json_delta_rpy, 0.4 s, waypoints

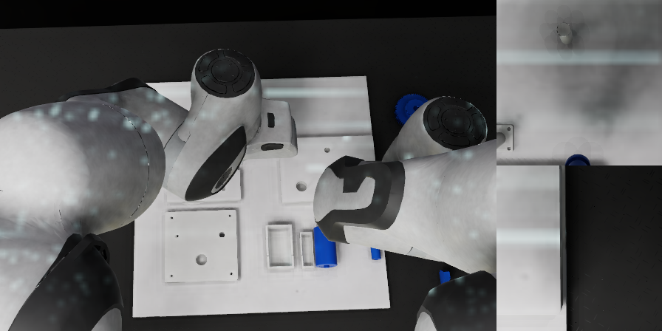R 413 -256 63, 1 2 -100, -3 -100 -2, 53. L 490 -13 46, -1 1 -100, -1 -100 -1, 11. Camera 147 -23 1006, 32 -2 -95, -6 -100 0

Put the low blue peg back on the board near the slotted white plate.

{"right": {"position": {"x": 51.2, "y": -29.0, "z": -3.9}, "rotation": {"roll": -1.2, "pitch": 0.8, "yaw": 1.8}, "grip": 0.66}, "left": {"position": {"x": 6.8, "y": -8.2, "z": -17.7}, "rotation": {"roll": -0.3, "pitch": -0.6, "yaw": 0.8}, "grip": 0.06}}
